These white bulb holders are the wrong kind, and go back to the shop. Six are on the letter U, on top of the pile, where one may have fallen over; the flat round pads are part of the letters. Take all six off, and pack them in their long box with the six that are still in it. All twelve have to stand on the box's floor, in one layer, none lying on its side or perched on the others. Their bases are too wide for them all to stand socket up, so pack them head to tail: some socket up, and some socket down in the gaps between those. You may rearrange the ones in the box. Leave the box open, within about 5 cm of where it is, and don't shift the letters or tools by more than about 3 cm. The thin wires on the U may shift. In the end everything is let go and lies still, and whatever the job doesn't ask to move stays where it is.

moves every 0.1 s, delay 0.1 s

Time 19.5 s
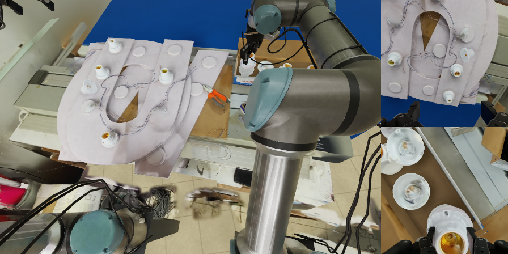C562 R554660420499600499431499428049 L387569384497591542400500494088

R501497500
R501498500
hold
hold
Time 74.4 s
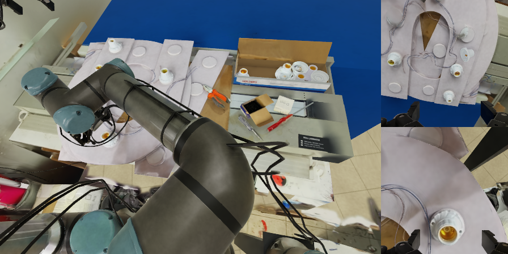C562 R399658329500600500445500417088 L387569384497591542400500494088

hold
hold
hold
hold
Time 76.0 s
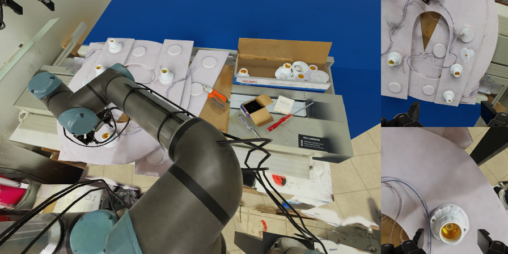C562 R397665331500600500445500416076 L387569384497591542400500494088

R500514499499500500495
R500513499499500500495
R500509500500500500460
R500506500500500500460
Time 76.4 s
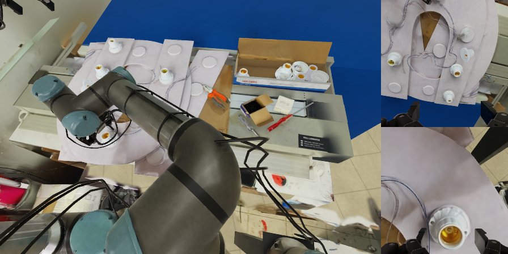C562 R397668331500600500445500416072 L387569384497591542400500494088

R500504500500500500460
R500503500500500500460
R500502500500500499460
R500502500500500499460
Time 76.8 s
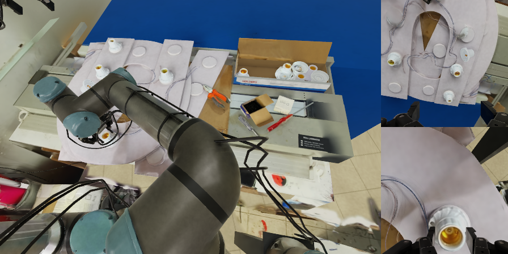C562 R396668331500600500445500416042 L387569384497591542400500494088

R501502500500500499460
R501502500499500500460
R501498499499500500460
R501494499
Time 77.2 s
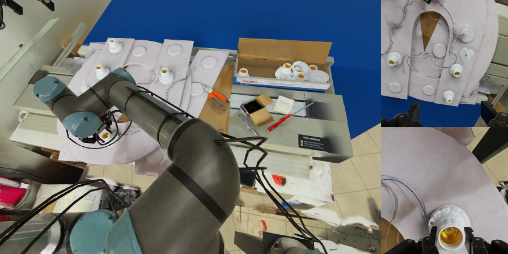C562 R396668331500600500445500416042 L387569384497591542400500494088

R501488499
R501483499
R500478500
R499474501
R499478501
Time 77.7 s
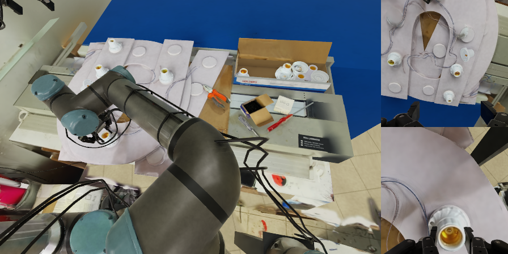C562 R397666331500600499446500416042 L387569384497591542400500494088

R499483501
R499488500
R499491500
R500493500
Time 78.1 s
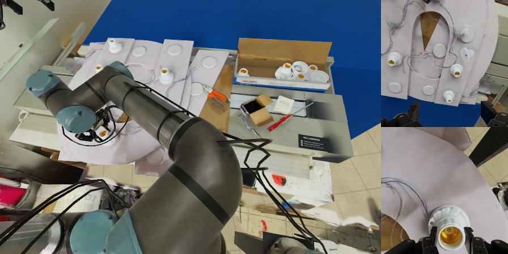C562 R397662331500600499446500416042 L387569384497591542400500494088

R500496500
hold
hold
hold
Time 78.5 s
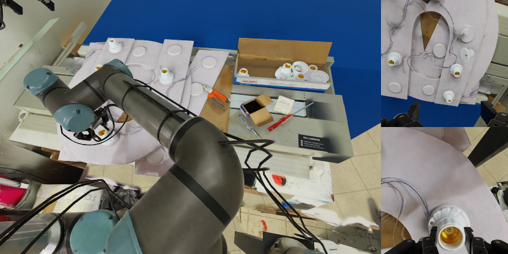C562 R397661331500600499445499416042 L387569384497591542400500494088

R500502500
R500503500
R500503500
R500502500
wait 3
R506501508
R522500529500501500490
R548499562500502500490
R582497598500504500490
R573496587500504500490
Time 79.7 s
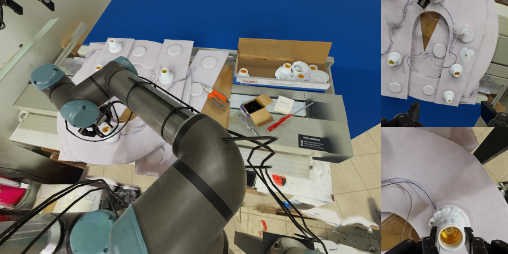C562 R403662340500600499445499417042 L387569384497591542400500494088

R604493610501505500490
R582493583501504500490
R618492605501505500490
R594493580501504500490
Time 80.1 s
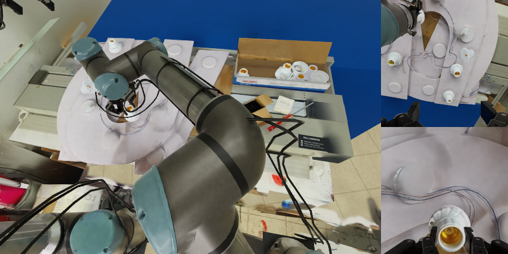C562 R425661363500600499442500419042 L387569384497591542400500494088

R636491601500505500490
R608492577500504500490
R583493556
R621493569500504500490
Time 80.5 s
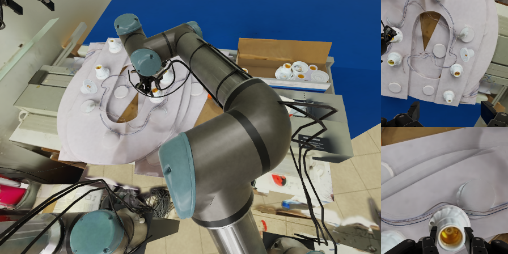C562 R452660385500600499439500421042 L387569384497591542400500494088

R596493552500503500490
R650492570500505500490
R622493553501504500490
R594494539501503500490
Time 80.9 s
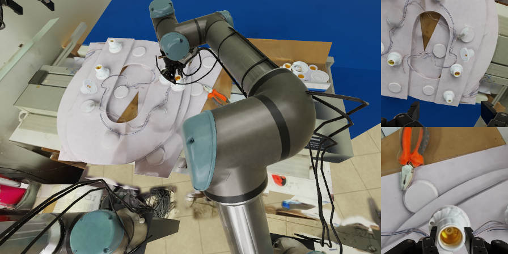C562 R480659399500600499436499423042 L387569384497591542400500494088

R631493543501504500490
R602493533501503500490
R651492538500505500490
R621493528500504500490
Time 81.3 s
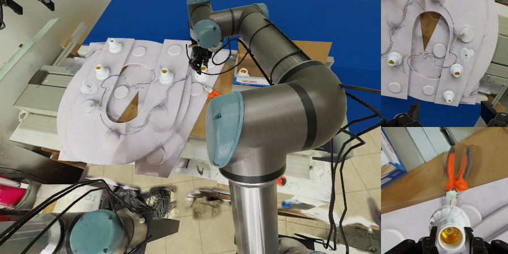C562 R507658409500600499434500425042 L387569384497591542400500494088

R654492526500505500490
R619493517500504500490
R640492512500504500490
R605493507501503500490
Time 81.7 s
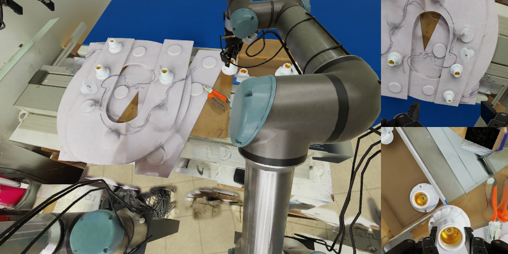C562 R539658415500600499431499427042 L387569384497591542400500494088

R617493502501504500490
R612494498501504500490
R597494497501503500490
R570495496
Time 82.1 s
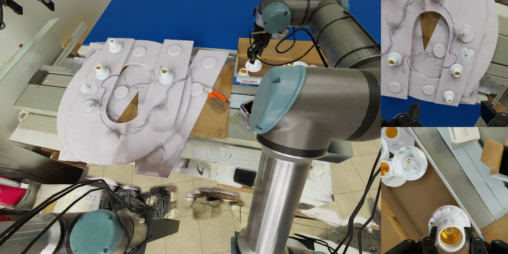C562 R567657416500600499429500430042 L387569384497591542400500494088

R543495497
R523496498
R511496499
R505496500
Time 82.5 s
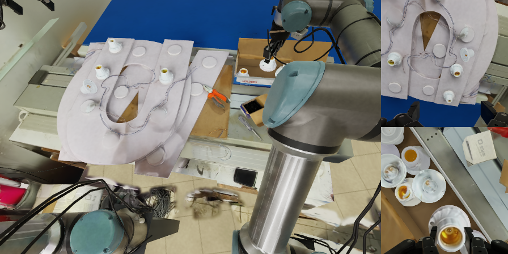C562 R577657415500600499428500430042 L387569384497591542400500494088

R502496500
R501496500
R500497500
hold
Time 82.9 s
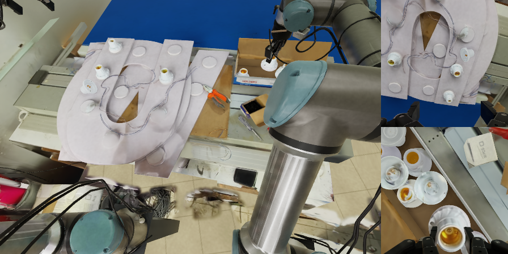C562 R578656415500600500428500430042 L387569384497591542400500494088

hold
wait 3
R499505500
R499508500
R499513500
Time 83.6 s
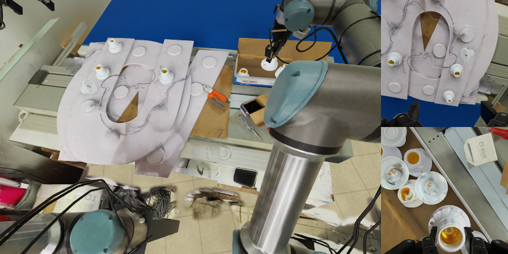C562 R577656415500600500428500430042 L387569384497591542400500494088

R499518500
R499522500
R499525500
R500526500
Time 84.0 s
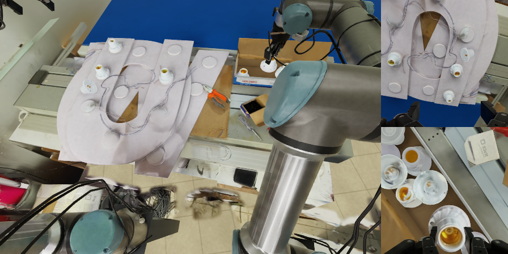C562 R577659415500600500428500430042 L387569384497591542400500494088

R500526500
R500526499
R500526499
R500526499
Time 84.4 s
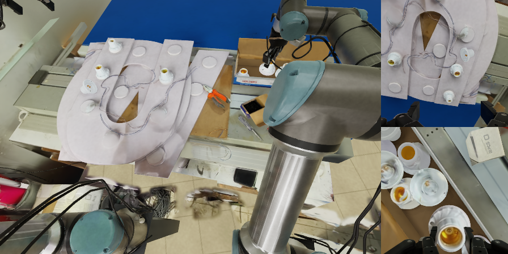C562 R577665415500600500428500430042 L387569384497591542400500494088

R500526500
R500526500
R500526500
R500526500
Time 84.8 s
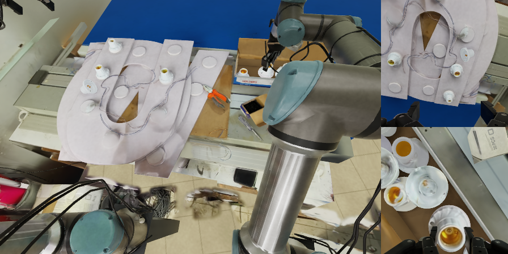C562 R577670415500600500428500430042 L387569384497591542400500494088

R500526499
R501523499
R502521498
R504516496
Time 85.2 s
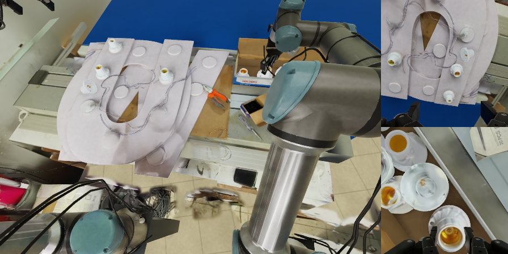C562 R577675415500600500428500430042 L387569384497591542400500494088

R506512495
R508509494
R509506493
R510504493
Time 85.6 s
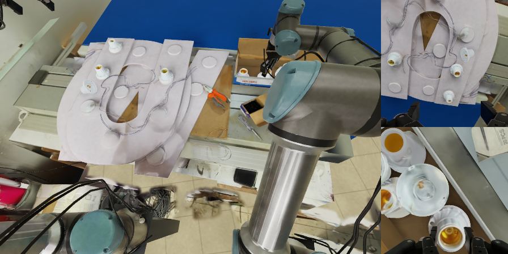C562 R578678414500600500428500430042 L387569384497591542400500494088

R510502493
R508500494
R507500495
R505500497500500500514
